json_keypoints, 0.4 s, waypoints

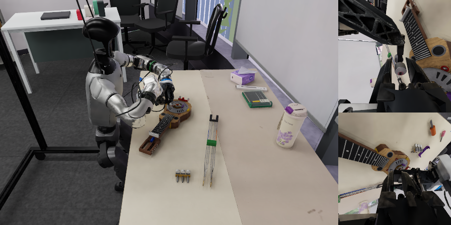R 235 -9 136, 23 46 -86, -21 88 42, 16. L 278 2 123, 16 -90 -41, -27 36 -89, 31. Camera 257 -963 768, 1 81 -59, 100 -2 0
{"right": {"points": [207.6, -64.2, 238.6, 238.8, -25.1, 128.1, 231.2, 6.9, 143.2]}, "left": {"points": [258.5, 109.7, 172.4, 271.4, 11.4, 100.2, 285.1, -6.9, 145.2]}}

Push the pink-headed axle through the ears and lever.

{"right": {"points": [206.0, -63.5, 238.8, 235.6, -15.7, 132.2, 231.0, 3.3, 141.7]}, "left": {"points": [258.8, 111.9, 172.5, 271.3, 13.6, 100.1, 285.3, -4.9, 145.8]}}
